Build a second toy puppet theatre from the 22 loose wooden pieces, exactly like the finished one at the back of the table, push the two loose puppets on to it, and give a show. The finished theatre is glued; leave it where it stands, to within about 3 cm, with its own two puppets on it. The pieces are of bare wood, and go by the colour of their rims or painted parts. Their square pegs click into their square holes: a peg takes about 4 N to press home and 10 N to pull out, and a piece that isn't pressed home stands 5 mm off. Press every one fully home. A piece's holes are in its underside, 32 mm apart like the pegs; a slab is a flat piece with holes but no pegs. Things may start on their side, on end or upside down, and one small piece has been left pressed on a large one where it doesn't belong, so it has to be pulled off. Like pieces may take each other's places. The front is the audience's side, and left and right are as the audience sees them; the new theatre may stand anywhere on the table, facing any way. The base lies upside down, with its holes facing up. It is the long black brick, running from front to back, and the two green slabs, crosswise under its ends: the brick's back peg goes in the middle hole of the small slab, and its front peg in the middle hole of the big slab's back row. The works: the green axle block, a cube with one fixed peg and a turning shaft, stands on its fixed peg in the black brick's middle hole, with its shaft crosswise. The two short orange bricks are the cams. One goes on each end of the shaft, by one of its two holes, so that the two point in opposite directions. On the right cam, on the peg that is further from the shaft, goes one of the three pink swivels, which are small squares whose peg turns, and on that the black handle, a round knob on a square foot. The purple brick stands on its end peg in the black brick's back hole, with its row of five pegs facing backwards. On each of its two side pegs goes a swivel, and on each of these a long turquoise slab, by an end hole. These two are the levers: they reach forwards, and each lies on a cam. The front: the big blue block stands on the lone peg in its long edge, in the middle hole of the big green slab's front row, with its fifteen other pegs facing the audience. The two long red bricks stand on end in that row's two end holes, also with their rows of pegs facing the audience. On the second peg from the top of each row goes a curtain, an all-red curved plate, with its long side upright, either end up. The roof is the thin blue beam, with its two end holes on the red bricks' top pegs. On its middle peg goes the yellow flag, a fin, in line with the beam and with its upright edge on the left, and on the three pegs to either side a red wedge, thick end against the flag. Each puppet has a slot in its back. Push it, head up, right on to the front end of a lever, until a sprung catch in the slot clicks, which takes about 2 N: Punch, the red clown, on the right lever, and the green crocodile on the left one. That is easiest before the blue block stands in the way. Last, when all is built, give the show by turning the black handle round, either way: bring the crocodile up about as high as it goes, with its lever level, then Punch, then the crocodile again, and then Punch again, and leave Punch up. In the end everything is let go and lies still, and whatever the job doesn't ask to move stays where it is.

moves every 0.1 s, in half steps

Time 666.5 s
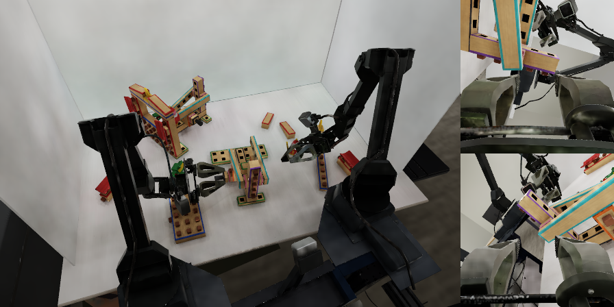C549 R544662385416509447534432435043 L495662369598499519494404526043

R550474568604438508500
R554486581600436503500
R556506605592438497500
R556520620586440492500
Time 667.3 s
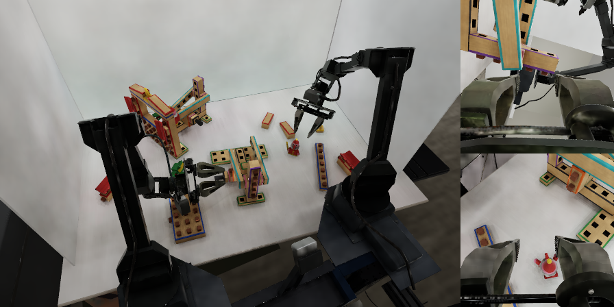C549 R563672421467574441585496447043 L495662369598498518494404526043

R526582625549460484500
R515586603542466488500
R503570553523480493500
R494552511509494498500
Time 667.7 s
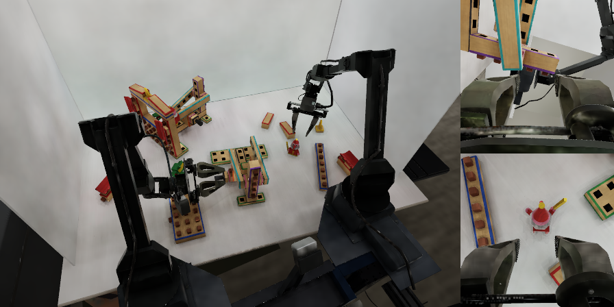C549 R567687433482586451593498464043 L495662369598498518494404526043

R490524501
R491506502
R490498503
R490496503
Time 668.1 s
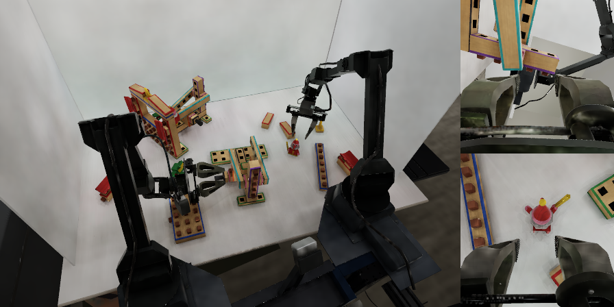C549 R567689433483586452593498464043 L495662369598498519493404526043

R491496505
R492494507
R492494507
R494494505
R497496505
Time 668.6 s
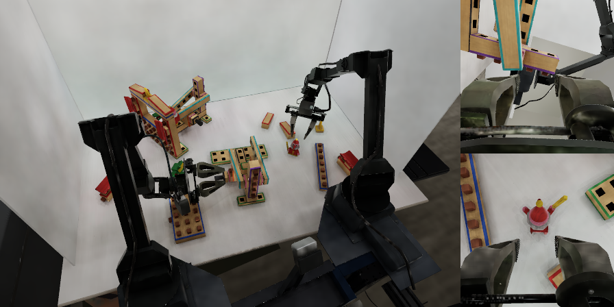C549 R566689433482586452593499463043 L495662369598498519493404526043

R500494506
R500494503
R500494503
R500496503
R500496503
hold
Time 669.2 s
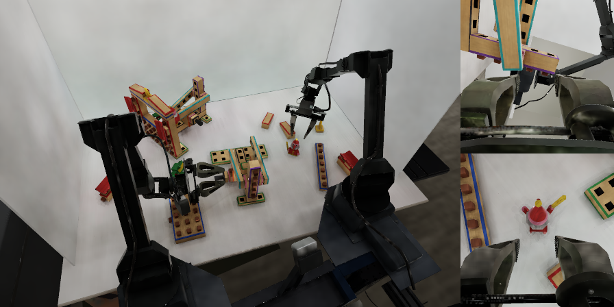C549 R566689433482586452593499463043 L495662369598498519493404526043

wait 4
R496516495502498499500
R491530492504500499500
R490544482
R489552472
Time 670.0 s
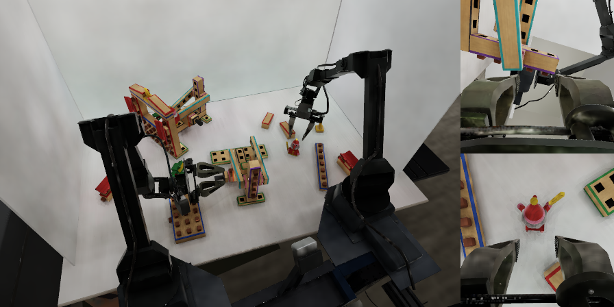C549 R564692433482588456593500462043 L495662369598498519493404526043

R491554462494498500500
R495550457489498499500
R498536467492498499500
R500524479494498500500
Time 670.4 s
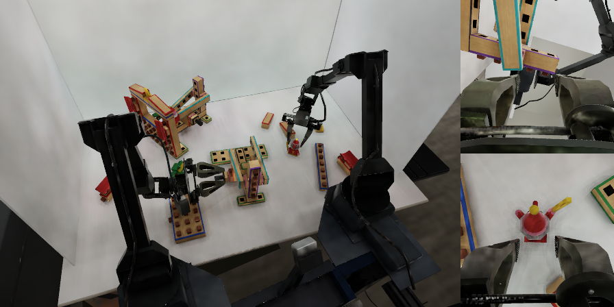C549 R563697430482587455593499462043 L495662369598498519493404526043

R500518484
R501516483494498500500
R501516483494498500500
R501514483494498500500
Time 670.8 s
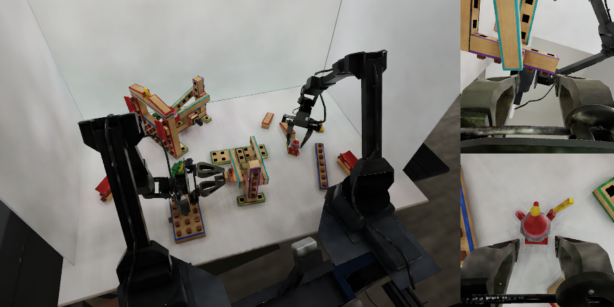C549 R563698429483587454593499463043 L495662369598498519494404526043

R501510489
R502506493
R502504496
hold
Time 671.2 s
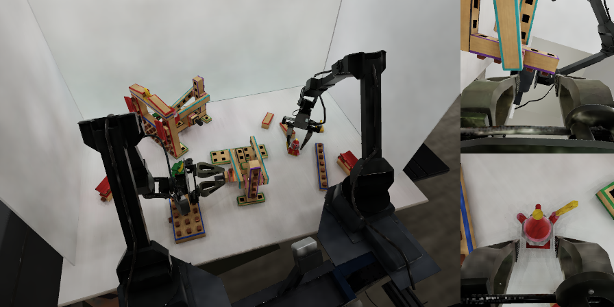C549 R563699428483586453593498463043 L495662369598498519494404526043

hold
hold
R500500500500500500460
R500500500500500500460
R500500500500500500472
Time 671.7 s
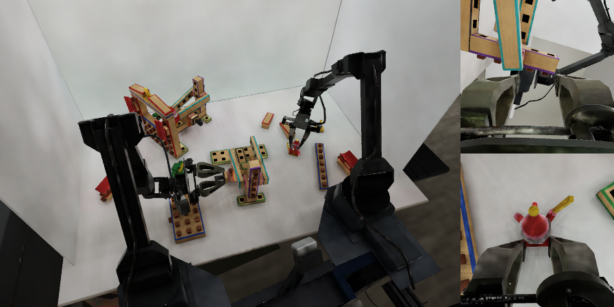C549 R563699428483586453593498463025 L495662369598498519494404526043

R500500500500500500476
R500500500500500500476
R500500500500500500476
R500476497497500500490 L511494491517508507500
R499454493494500500490 L521488482529516512500
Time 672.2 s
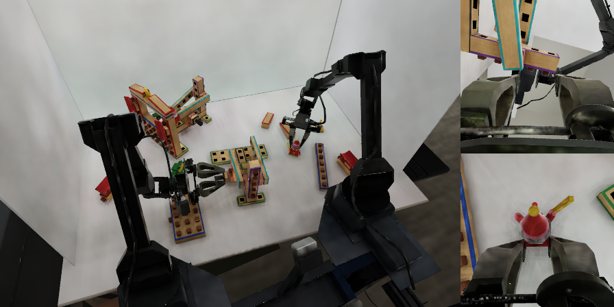C549 R563698427483585451593497464025 L496662368599499517496402521043

R493410501502510493490 L531478468551528519506
R488376510511518485490 L539470459568536523506
R478352514522532476490 L539466453579544524508
R472344514529542470490 L538466449583548523505
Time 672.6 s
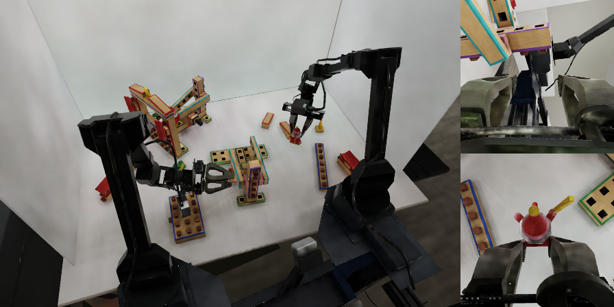C549 R561678428486590458585490449025 L502657360599510496509403479051

R465346512535554467490 L532470446591554522500
R464352510536562469490 L530474443596558520500
R451374523537574473490 L523478444602566518500
R441394535539584477490 L518480445604570513500
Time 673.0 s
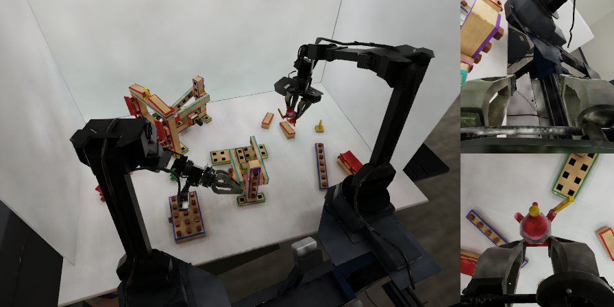C549 R554656429492598481552488416026 L507652349591532472500434425052

R419430554538590486490 L512486450603576509500
R404454567538594491490 L508490454602582508500
R394488567531594497490 L501496462599588505500
R389518558527592501490 L498498470596594502500
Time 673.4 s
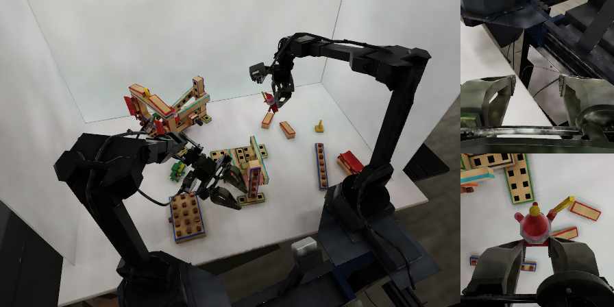C549 R538651437495600502493502400025 L508652339570557457456487411052

R386544543524588506490 L495502478588600501500
R384556531522584510490 L491504487585604501500
R386568511519580513490 L489508494578612499500
R387572500519578516490 L487510500574616500500
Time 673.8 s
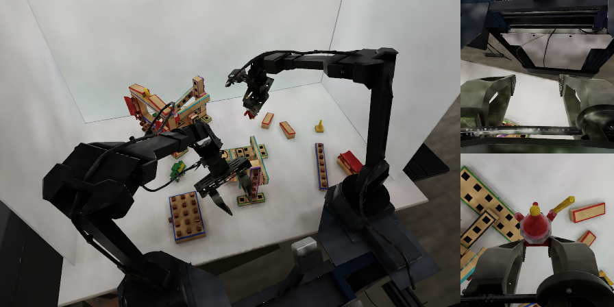C549 R520664440496599514440509420025 L505654335539580454410522461052

R391576483516576518490 L488512508565618502500
R393578471515574521490 L488512513561620503500
R406580455511568519490 L490510519552624505500
R418582441509562519490 L492506525549628508500
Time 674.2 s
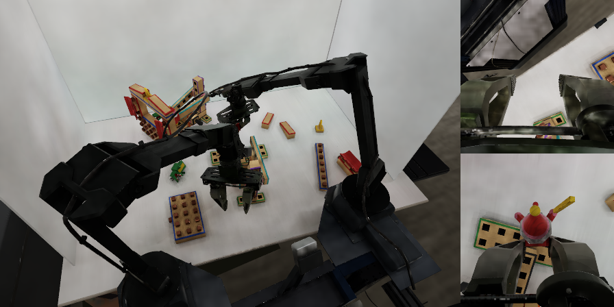C549 R503679432495598521409504459026 L501657336506594466411520541052

R442566442506548516490 L496502530543628510500
R461548446505536512490 L500500534540630513500
R481524456504522507490 L506492537536630517500
R492510460502512506490 L514486541534630518500
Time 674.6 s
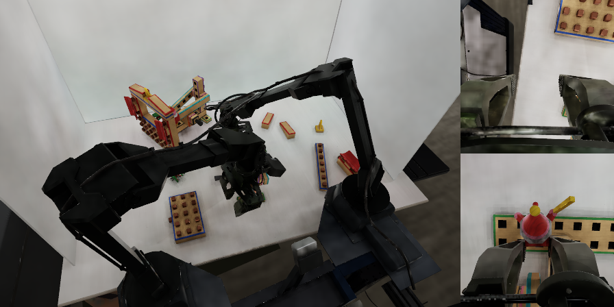C549 R498688422494597523402499479026 L500658340481598489460502591052

R497494463503506503490 L524482543532628522500
R499478469 L532478546532626525500
R496472483504500505490 L539474545530624529500
R492476499505498506490 L545472543530620532500
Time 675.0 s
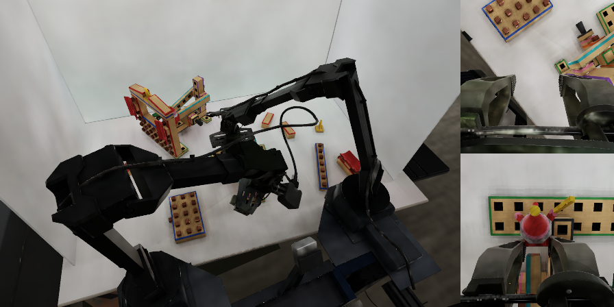C549 R500690415497597522402501481026 L505654348472591530546485588052

R492478509505500506490 L548476540528612536500
R489478512505500506490 L554478541528604536500
R489478512505502506490 L554486541527590535500
R489478512505502506490 L555494540525580532500
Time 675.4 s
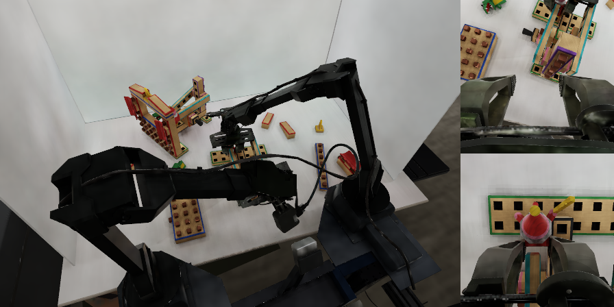C549 R500689415496597522402501481026 L513650354480580557587488548052

R489478512505500506490 L543514550521564527500
R489484509504500505490 L532530559517550523500
R492490507 L511552567510528515500
R495496504 L492564573505512509500
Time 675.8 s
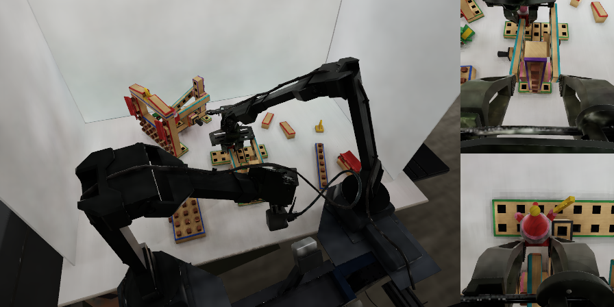C549 R499687416495597524402500481026 L520655365490571570598497517052

R495496504 L483560560502504506500
R495496504 L487550543501502507500
R497496503 L495532522500502506500
R497496503 L499514508
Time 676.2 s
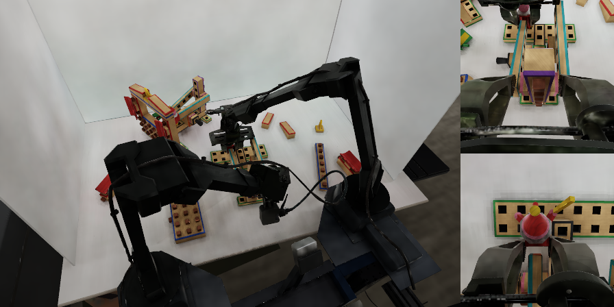C549 R499687416495597524402499481026 L517662371488570570599500517052

L504504505
L501502504
L501502504
L501502504
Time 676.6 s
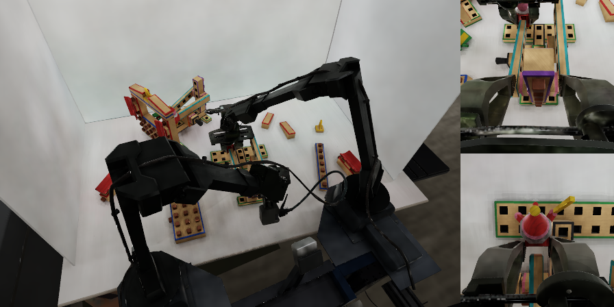C549 R499687416494597524402499481026 L517663371488570570599500517052

hold
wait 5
L503498500
L504498502502502499500
R500500497 L503498500502502499460
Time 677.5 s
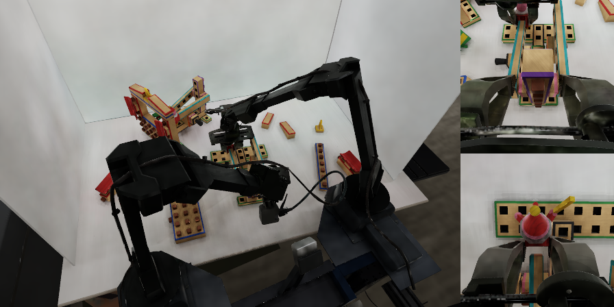C549 R499687416494597524402499481026 L517663372489570571599500516046

R499498496 L503500500500502500460
R500500494 L500500500500500500461
R500500494 L499500498500500500470
R502502493 L500500500500500500470
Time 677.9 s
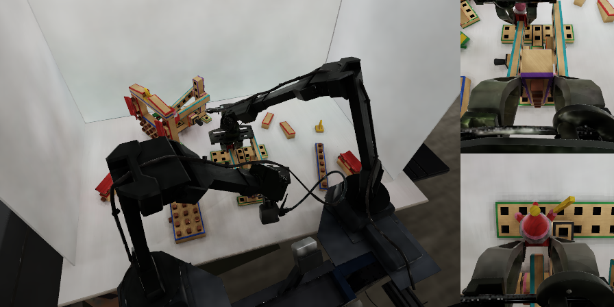C549 R499686416494597525402498482026 L518663372489570571599500516031

R502502493 L499502498500500500470
R502504493
R503504492
R503504492
R503504495
R503504495
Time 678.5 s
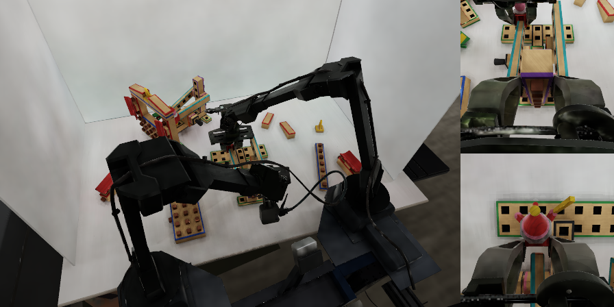C549 R499686416494597525402498482026 L518663372489570571599499516031

R505504496
R503504497
hold
hold
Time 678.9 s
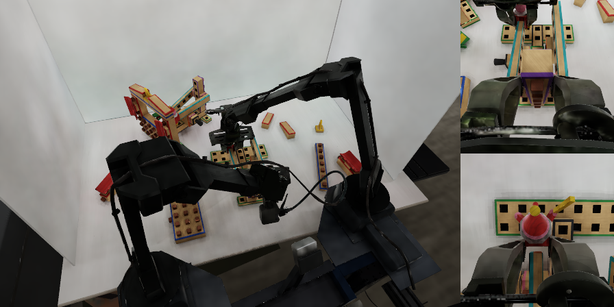C549 R499686415494597524402499481026 L518663372489569571599499516031

hold
R500500497
R499498496
R499498493
R501496492
R502498490
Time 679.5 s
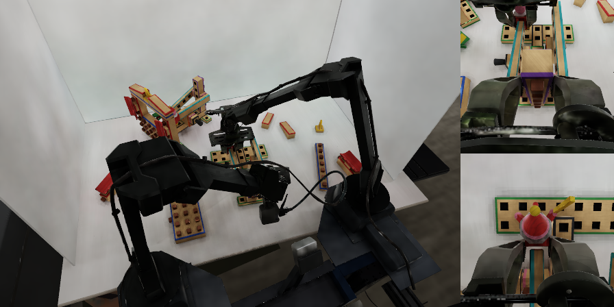C549 R499686414494597524402499481026 L518663372489569571599499516031

R502496493
R502496490
R501496486
R501496483
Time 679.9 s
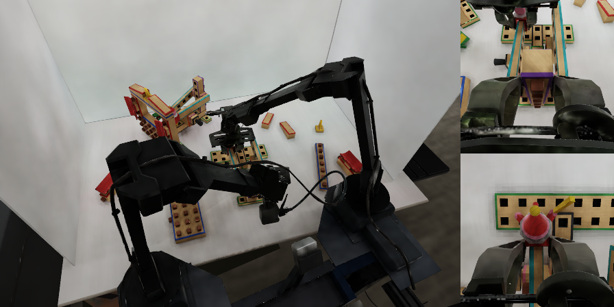C549 R500686412494597524402499482026 L518663372489569571599499516031

R498496483
R498498483
R500496484
R500494482
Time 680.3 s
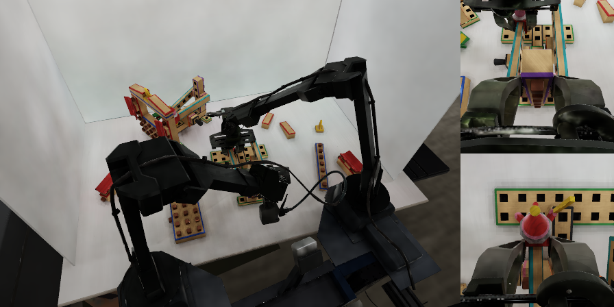C549 R500685411495597525402499482026 L518663372489569571599499516031

R499494480
R499496477
R498498476
R496496477497498500490
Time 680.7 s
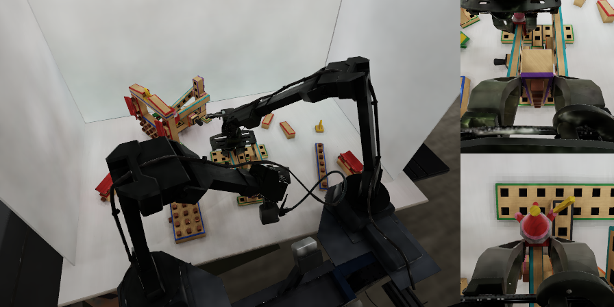C549 R500685408494597524402499482026 L518663372489569571599499516031

R498498483
R497498484
R498500483
R498500483
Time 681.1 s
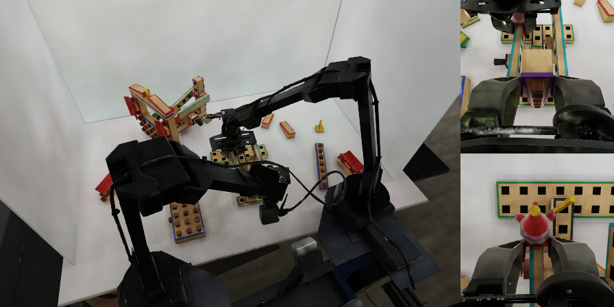C549 R500684407494597524402499482026 L518663372489569571599499516031

R497502481
R498502489
R499500496
R500500497
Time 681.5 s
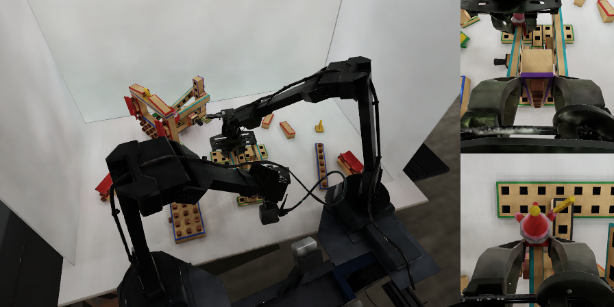C549 R500684407494597524402499481026 L518663372489569571599499516031

R501500504
R502500509500502500490
R501500510
R501500507
R501500507
R502500506
R502500506
R500500506
R500500506
R500500506
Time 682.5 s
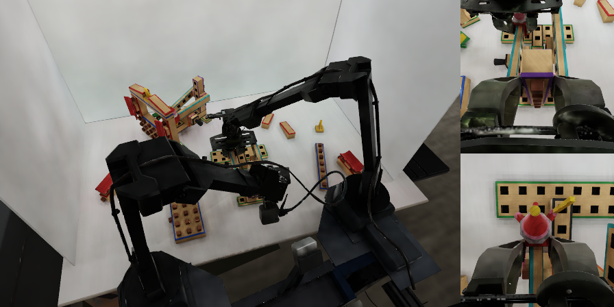C549 R500684408494597524402499481026 L518663372489569571599499516031

R500500506
R500500506
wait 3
R501502502
R500500500
hold
hold
R500500500500500500514 L500500500500500500514
R500500500500500500513 L500500500500500500513
R500500500500500500511 L500500500500500500512
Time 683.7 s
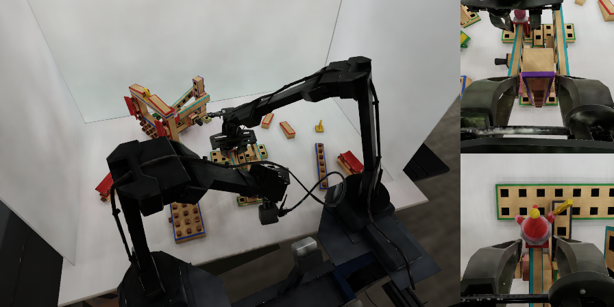C549 R500684408494597524402499482037 L517663372489570571599500516042

R502502496 L503496500
R500502494 L503496500
R500502494 L504496502
R500502497 L504496502
R500502494 L503496500
R500502497 L503496500
L501496502
L504496502
L503496500
L503496500
L503496500
L503498500
L503498500
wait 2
R505482490499500498500 L504482483501502502500
R508462482498500494500 L507466465501502504500
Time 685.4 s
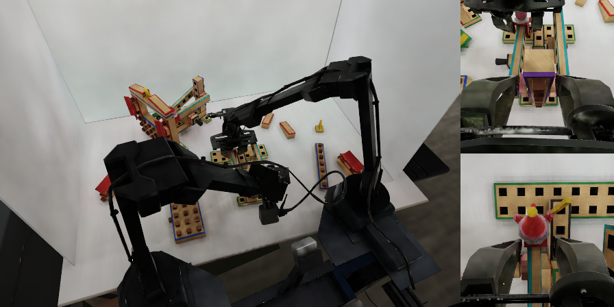C549 R501684408495597524402499483037 L517662371488570571599500516044

R511432480 L508452448
R514410483499502496500 L507448441501500502500
R533380495498508494500 L484446451501480492507
R551356507496516493500 L463444463500464482507
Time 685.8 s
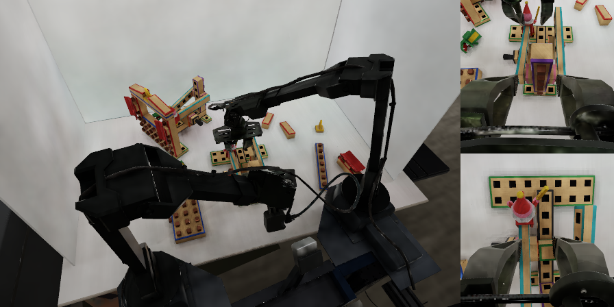C549 R505672404501598521401504484037 L518653362487569571598499519046

R558332516496520498500 L436452487501440465517
R568320523495524504500 L419458504503426455514
R561328519498520510500 L401472514505412448509
R553342515499516514500 L391480515507404447500
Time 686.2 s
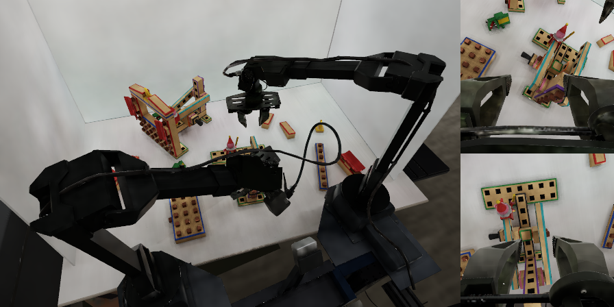C549 R518641405503598517400504496037 L503643362476573564572469562064

R533380508502510514500 L390494507508400448500
R521410506503506513500 L392500500509400450500
R507446508503502510500 L397508494511398451500
R499470508504502507500 L400514491512396453500
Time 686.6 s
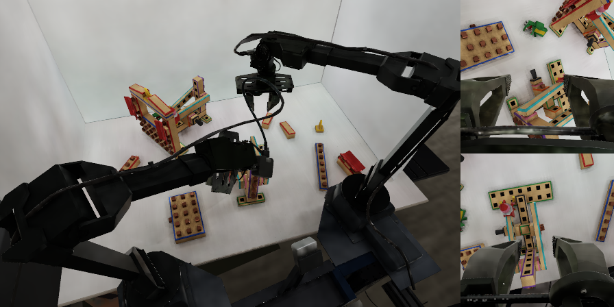C549 R522629405498598518400499499037 L484641363465579551507448585064

R496484511504502505500 L408522485511394454500
R496486511 L411526479512392456500
R496486511 L422532477512392458500
R498486510 L432536477510394460500
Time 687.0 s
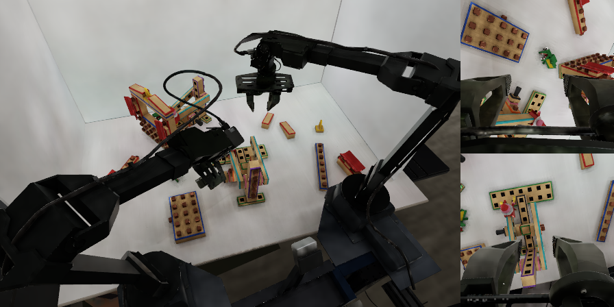C549 R522629405498598518400498499037 L469644360461586533439449560064

R498486510 L444540477511390461500
R498488510 L450544479511384461500
R501494507 L461548486508380464500
R501496504 L468552493506378464500
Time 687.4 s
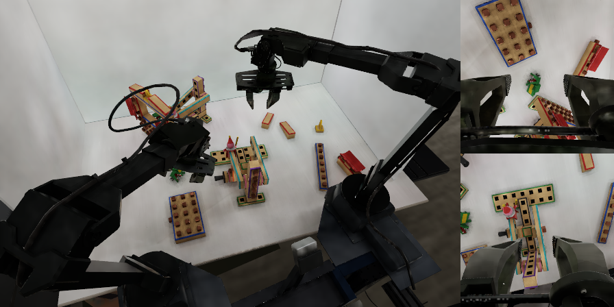C549 R521627406497598519400497499037 L461650356466593514406467495064

L478548508507376465500
L484544524507376468500
L490540540505378469500
L489540549504378470500
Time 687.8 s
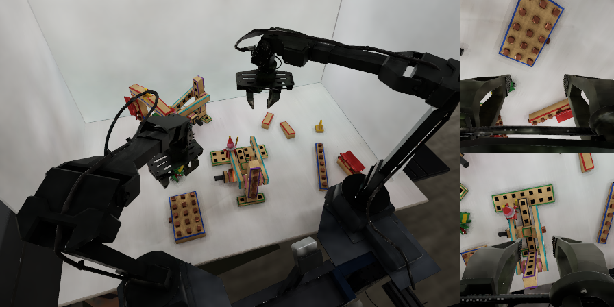C549 R521627406497598519400497499037 L459657360482598498434486426064

L487538561502380472500
L485540568501382473500
L479542576498384476500
L476544579498388476500
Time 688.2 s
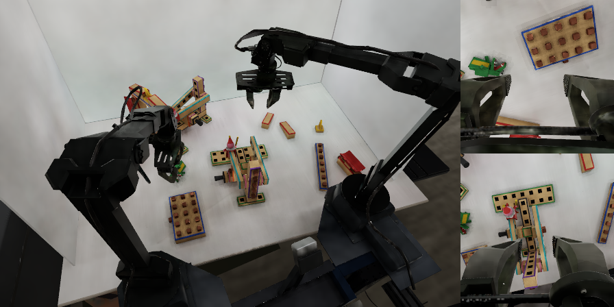C549 R521627406497598519400497499037 L457662370500600493492493401064

L470548581496392477500
L465550583495396475500
L468548573495412478500
L467546563494426481500
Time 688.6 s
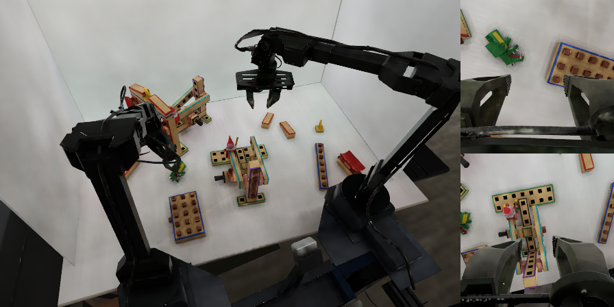C549 R521627406497598519400497499037 L452671386518598497557487419064

L470546557494436484500
L470548555495438485500
L470558555495440485500
L472568553495442485500
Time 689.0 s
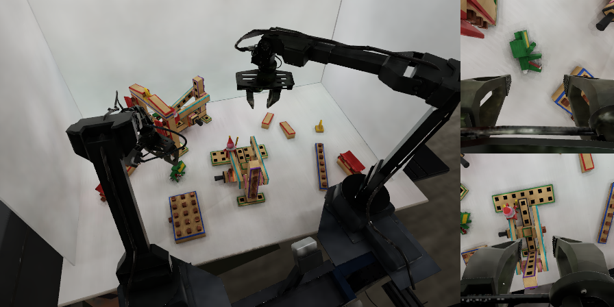C549 R521627406497598519400497499037 L447680396527596503581479446064

L492568533495464488500
L509564513496484493500
L513540502496496495500
L510522499
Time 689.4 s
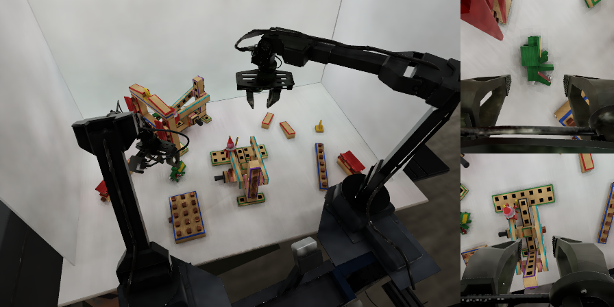C549 R521627406497598519400497499037 L446688399530595505586475456064

L507508499
L506504500
L507506499
L504504499
L504504499
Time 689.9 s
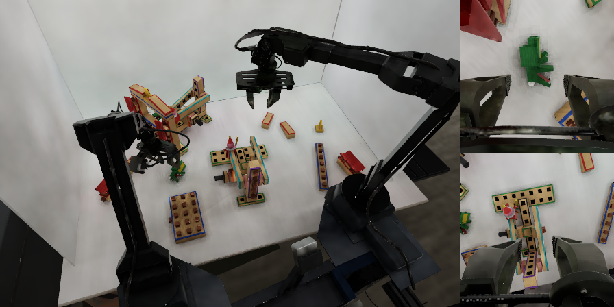C549 R521627406497598519400497499037 L447689399530595504586475456064

hold
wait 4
L504514502501498502500
L508530506
L512546505
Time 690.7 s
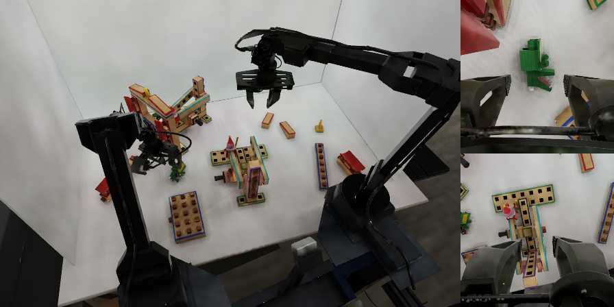C549 R521627406497598519400497499037 L448692400530595505586475456064

L516554500
L513550497
L513544494
L511530491
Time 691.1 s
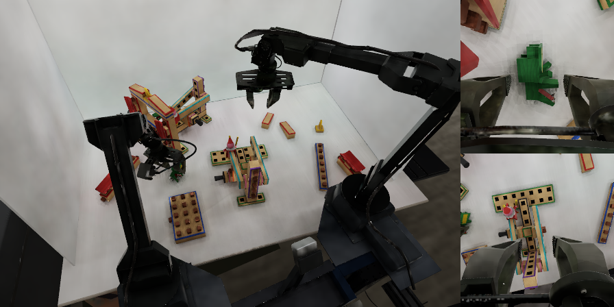C549 R521627406497598519400497499037 L450700401530595506587476457064

L505518488
L502510487
L501506489
L501508486
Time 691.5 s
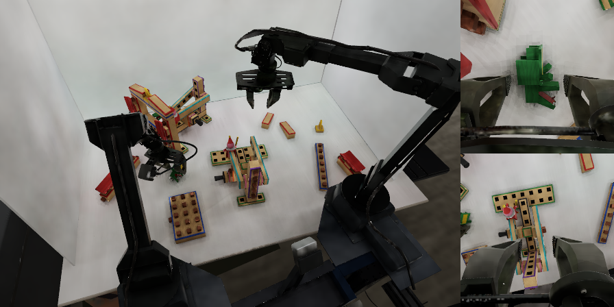C549 R521627406497598519400497499037 L450701401530595506587476457064

L501506486
L502504490
L499502496
hold
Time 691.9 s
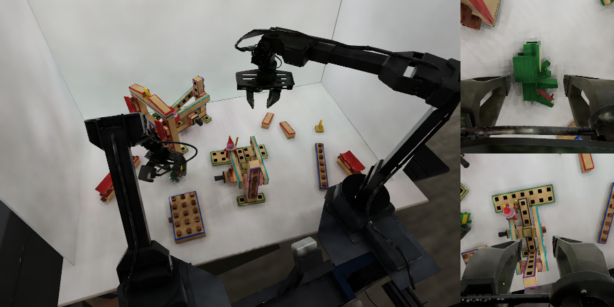C549 R521627406497598519400497499037 L451701400530595505587475457064

hold
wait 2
L500500500499500498460
L500500500499500498460
L500500500500500500460
